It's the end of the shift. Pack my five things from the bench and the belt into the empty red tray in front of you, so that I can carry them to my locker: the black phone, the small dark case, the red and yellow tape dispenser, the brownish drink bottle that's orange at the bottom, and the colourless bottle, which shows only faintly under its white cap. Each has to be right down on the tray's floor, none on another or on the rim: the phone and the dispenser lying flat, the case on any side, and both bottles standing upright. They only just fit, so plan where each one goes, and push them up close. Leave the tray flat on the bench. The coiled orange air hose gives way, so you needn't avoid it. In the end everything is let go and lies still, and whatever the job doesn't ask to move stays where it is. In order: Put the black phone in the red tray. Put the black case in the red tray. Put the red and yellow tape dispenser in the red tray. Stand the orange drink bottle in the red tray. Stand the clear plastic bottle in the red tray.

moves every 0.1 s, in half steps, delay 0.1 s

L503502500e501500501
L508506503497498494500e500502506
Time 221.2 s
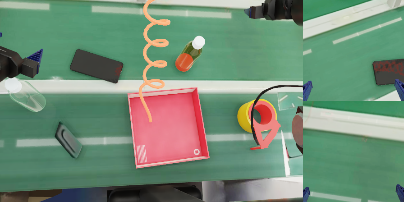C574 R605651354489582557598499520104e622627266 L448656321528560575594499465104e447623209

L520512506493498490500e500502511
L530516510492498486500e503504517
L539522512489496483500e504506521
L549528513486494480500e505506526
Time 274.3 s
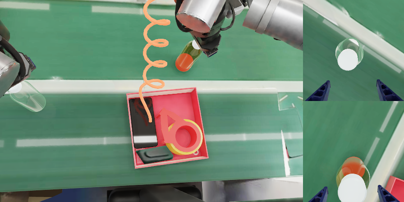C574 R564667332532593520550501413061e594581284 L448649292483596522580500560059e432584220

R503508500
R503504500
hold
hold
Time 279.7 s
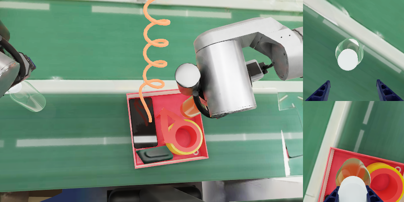C574 R565658289534593515538501407031e604566285 L448649292483596522580500560059e432584220

R500522497
R500524500
R501526499
R500520500
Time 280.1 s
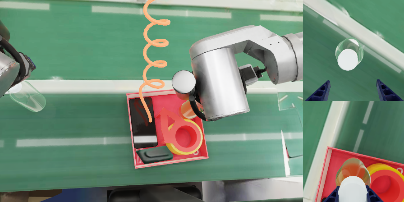C574 R565663289534593515538501408031e603568285 L448649292483596522580500560059e432584220

R499516499
R500514500
R500510500
R500510500
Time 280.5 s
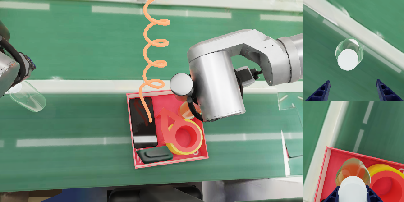C574 R565665289534593515538501407031e602570285 L448649292483596522580500560059e432584220

R499510499
R501512499
R500512500
R500508500
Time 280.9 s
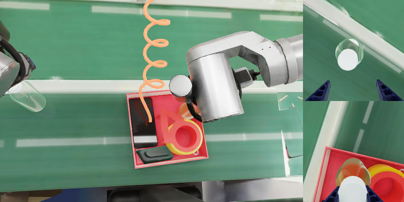C574 R565667289534593515538501407031e602571285 L448649292483596522580500560059e432584220

hold
hold
hold
R499500499500502500516
R500500500500502500516
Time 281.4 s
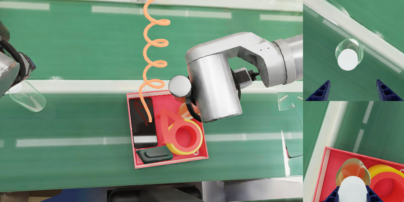C574 R565667289534593515537501407034e602571285 L448649292483596522580500560059e432584220

R500500500499500499512
hold
hold
hold
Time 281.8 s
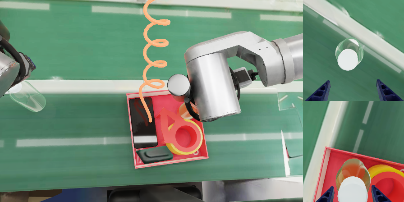C574 R565667289535593514537500407046e602570285 L448649292483596522580500560059e432584220

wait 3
R500478500
R500454500
R499442504
R499444501
R499468501
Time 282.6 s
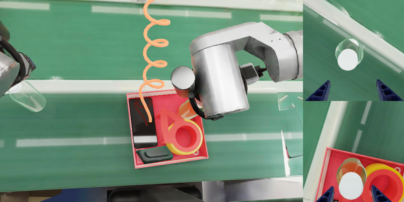C574 R565657288535593514537500407046e603567285 L448649292483596522580500560059e432584220

R497490503
R501498501
hold
R506498509e506496500
R518496530e517492500
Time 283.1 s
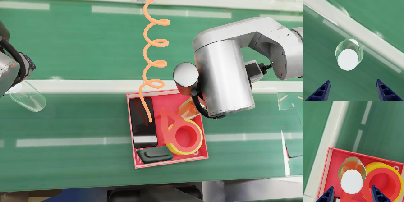C574 R565656290535593514538500407046e605564284 L448649292483596522580500560059e432584220

R538494555499504499500e530488499
R556490580499506499500e541482499
R574486595500508497500e550480496
R591480604501510499500e555478493
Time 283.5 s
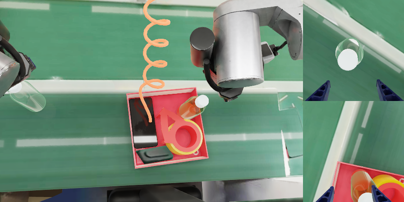C574 R578654306536592511536498407046e614561284 L448649292483596522580500560059e432584220

R607476608501510501500e562478489
R616472604501508501500e562478486
R621470594503508500500e558480485
R618470580504508501500e554484483
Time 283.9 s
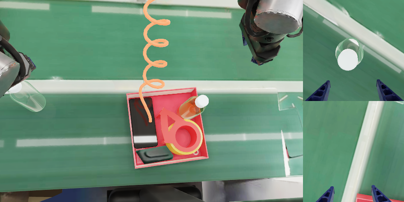C574 R599649324536593510532498405046e624558282 L448649292483596522580500560059e432584220

R607472563504506501500e548486483
R586476545504504501500e534488486
R551486526e520492492
R521494513e506498497
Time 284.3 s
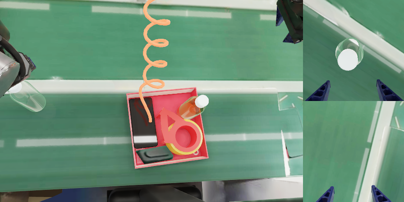C574 R616645334536593511530500404046e631556279 L448649292483596522580500560059e432584220

R503498503
hold
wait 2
L491512503
L484526507
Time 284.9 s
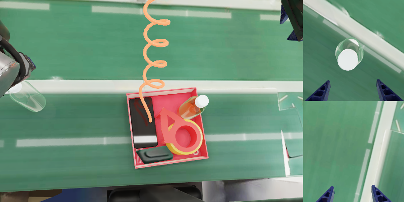C574 R617644334535593511530500405046e632556279 L448650293483596522580500560059e432584220

L483538506
L487538504
L490532504
L494518503
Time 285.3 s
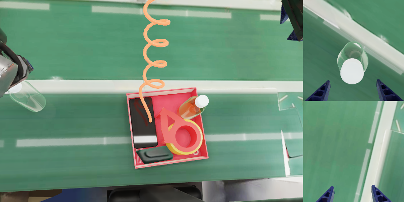C574 R617644334535593512530501404046e632556279 L445657294483596522580500560059e432587220

L497514503
L497516503
L497518503
L497516503
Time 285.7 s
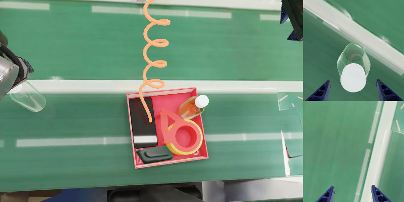C574 R617644334535593512530501404046e632555279 L444660294483596522580500560059e433589220

L500514503
L500508503
L500508503
L497510503
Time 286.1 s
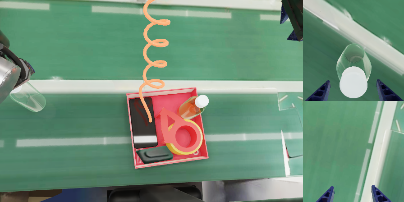C574 R617644334535593512530501404046e632555279 L444662295483596522580500560059e433590220

L499510501
L499504501
hold
hold
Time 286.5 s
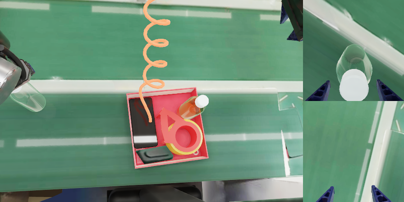C574 R617644334535593512530501404046e632555279 L443664295483596522580500560059e433591221

hold
L501500501500500500460
L500500500500500500460
L500500500500500500470
L500500500500500500485
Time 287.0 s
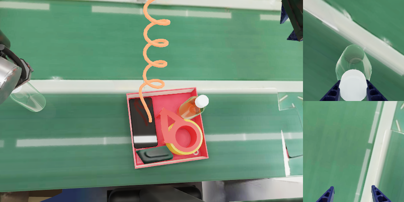C574 R617644334535593512530501404046e632555279 L444663295483596522580500560031e433591221

L500500500500500500485
L500500500500500500485
L504484501
L508470503
L521440513
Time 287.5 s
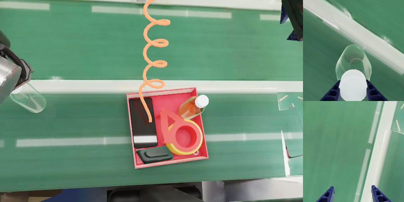C574 R617644334535593512530501404046e632555279 L444661294483596521580501560031e433590222

L531420520
L551424532
L568436537
L576462535e516486565
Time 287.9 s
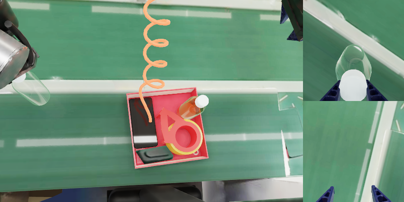C574 R617644334535593512530501404046e632555279 L454648299483596521579501561032e434586230

L572482533e519488560
L565492529
L542494520
L541494522
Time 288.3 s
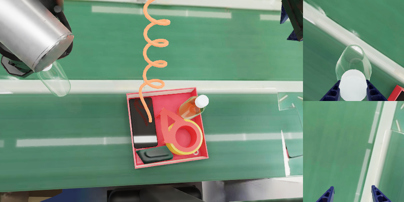C574 R617644334535593512530501404046e632555279 L467645305484596522580500560032e439587242

L552496527e525490548
L570496532e531486557
L541494522
L544496522
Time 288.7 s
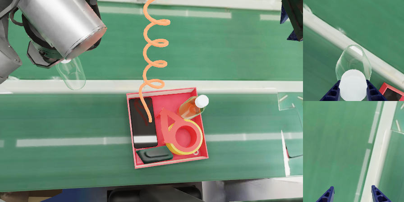C574 R617644334535593512530501404046e632555279 L478645309484596522580500560032e444587252

L554496526
L570496529e541486553
L541496519e522470531
L544496510
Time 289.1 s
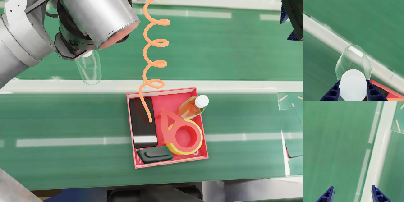C574 R617644334535593512530501404046e632555279 L489645314484596522580500560032e451587260

L559496506
L573496506
L565496495e535476533
L567496482e532466527
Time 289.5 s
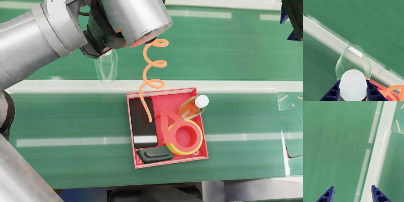C574 R617644334535593512530501404046e632555279 L502645314484596521579500561032e458586267

L564494479
L544496488
L544496485
L555496476e535472522
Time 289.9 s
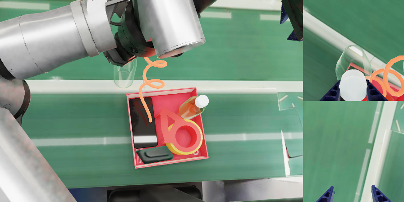C574 R617644334535593512530501404046e632555279 L512644310483596521579501561032e465582272

L570498471e544464524
L541496485
L545496483
L557496478
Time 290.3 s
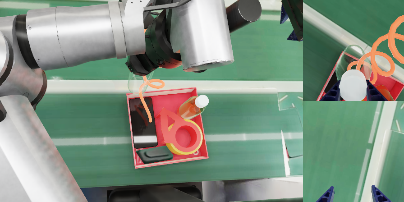C574 R617644334535593512530501404046e632555279 L523644306483596522580501561032e472578276

L568498472e554468520
L541498482e535456510
L538494488
L545496483501498501490
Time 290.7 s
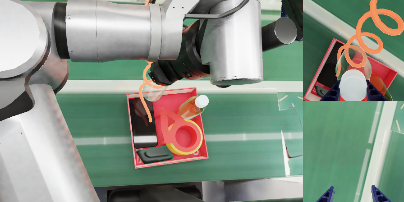C574 R617644334535593512530501404046e632555279 L534644301483596522580500560032e481574279

L548498481
L534498486e534464503
L524498490e524456499
L520494497
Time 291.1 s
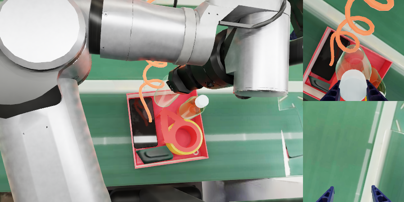C574 R617644334535593512530501404046e632555279 L543644298483596522580500560032e488571280

L517498494
L517498494
L514498494e514474497
L511498494e513468496
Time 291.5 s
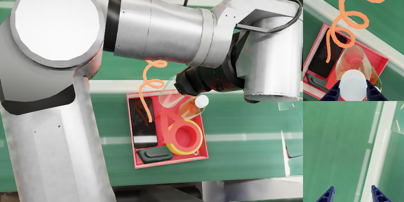C574 R617644334535593512530501404046e632555279 L546644296483596521580501560032e492568280

L510496499
L511498497
L511498497
L507498499
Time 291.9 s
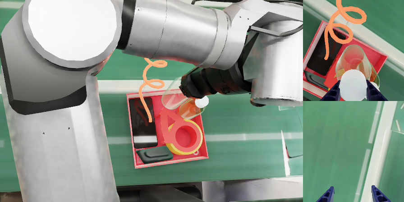C574 R617644334535593512530501404046e632555279 L548644295483596522580501560032e494565280

Le503488497
Le500488497
L497498503
L497498503
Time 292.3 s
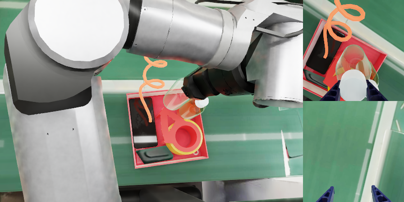C574 R617644334535593512530501404046e632555279 L549644295483596522580501560032e495564280

hold
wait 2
L503516503
L506532503
L506552500
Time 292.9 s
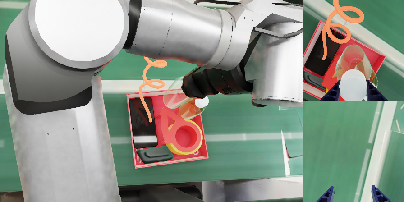C574 R617644334535593512530501404046e632555279 L549647296483596522580500560032e496565280

L504554499
L500548497
L501528499
L501522499
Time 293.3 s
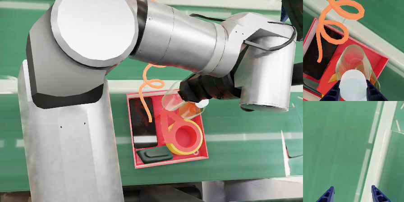C574 R617644334535593512530501404046e632555279 L550656296483596522580500560032e497570281

L501524499
L499526499
L500522497
L501518499
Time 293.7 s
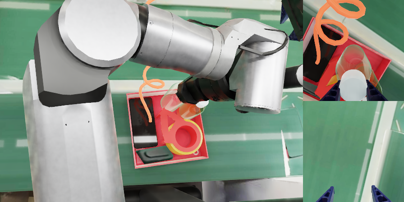C574 R617644334535593512530501404046e632555279 L550659296483596522580500560032e498572282

L501514499
L500514500
L500514497
L500514497
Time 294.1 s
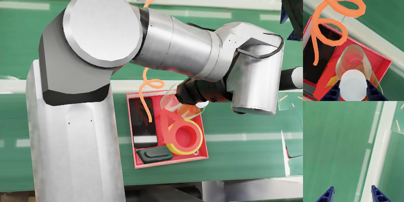C574 R617644334535593512530501404046e632555279 L550662296483596522580500561032e498574282

L501510499
L501506499
L500504497
L500504497
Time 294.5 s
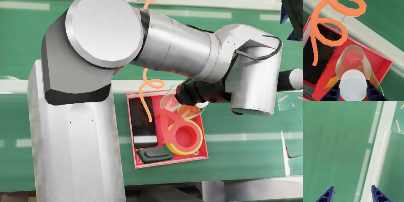C574 R617644334535593512530501404046e632555279 L550663296483596522580500561032e498574282

L500504497
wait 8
L500502497499500499516
L500502497499500499516
L499502499500500500512
hold
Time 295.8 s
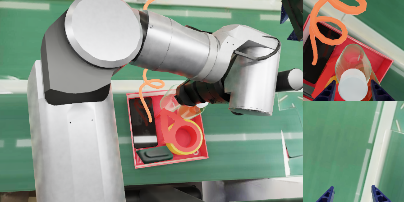C574 R617644334535593512530501404046e632555279 L550663296483596522580500561046e498574282

hold
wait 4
L499478501
L499456501
L496430501500500500508
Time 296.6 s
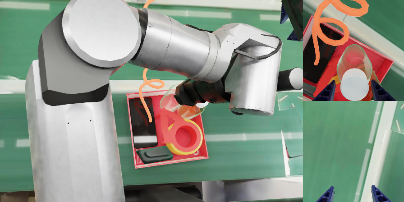C574 R617644334535593512530501404046e632555279 L549659296483596522579500561046e497572281

L486418500500500500508
L476414501501500499520
L469418500501502499516
L472432500501502499519
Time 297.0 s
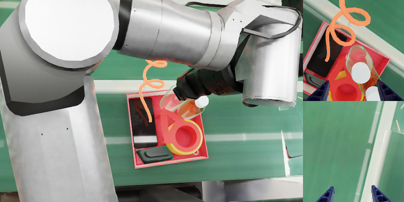C574 R617644334535593512530501404046e632555279 L544642296483596522579500561068e492564279

L476448498500502500512
L487472498500500500506
L499490501
hold
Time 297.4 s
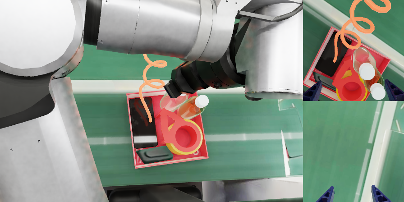C574 R617644334535593512530501404046e632555279 L541636296483596522579500561079e487559278

hold
hold
hold
hold
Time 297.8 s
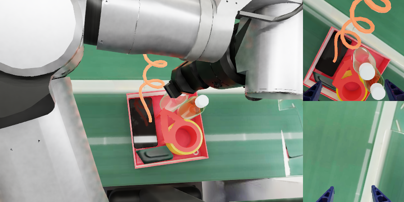C574 R617644334535593512530501404046e632555279 L541636296483596522579500561079e487559277

hold
hold
hold
hold
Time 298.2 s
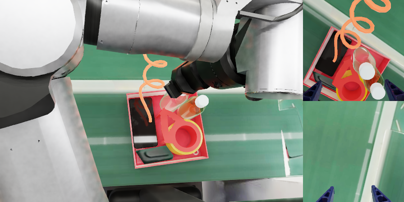C574 R617644334535593512530501404046e632555279 L541636296483596522579500561079e487559277

hold
hold
hold
